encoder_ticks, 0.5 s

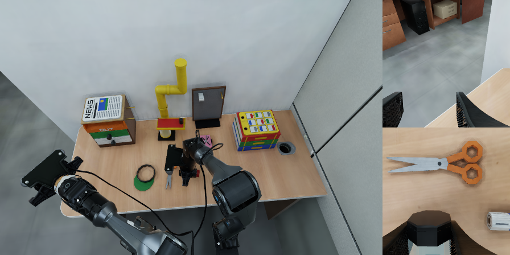R joints 21 89 -48 12 49 -64, 231 -13 62, 2 18 -98, 99 -16 -1, 36. L joints 52 50 -44 5 27 -1, 167 400 283, 49 73 -47, 81 -59 -6, 53. Camera -118 -34 916, 55 -2 -83, -7 -100 -2
2288,3063,1504,2184,2605,1325,36,2644,2618,1547,2105,2357,2033,53

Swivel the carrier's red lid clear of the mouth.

2254,3015,1409,2304,2639,1488,0,2558,2363,1727,2228,2208,2028,53
